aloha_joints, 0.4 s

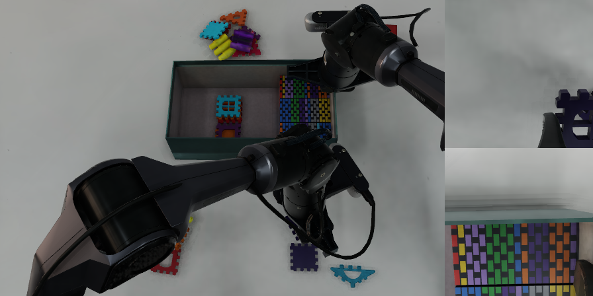R joints 30 130 -101 -13 54 38, 448 -91 77, 24 -1 -97, -1 -100 0, 2. L joints -56 123 -82 -5 54 11, 205 -31 58, -9 -4 -100, -89 -45 10, 47. Camera -12 24 856, 40 9 -91, 3 -100 -8
[-0.975, 2.146, -1.426, -0.094, 0.942, 0.184, 0.47, 0.523, 2.270, -1.769, -0.232, 0.936, 0.658, 0.02]

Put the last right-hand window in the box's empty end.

[-0.955, 2.118, -1.424, -0.077, 0.960, 0.107, 0.35, 0.523, 2.270, -1.769, -0.232, 0.936, 0.658, 0.00]
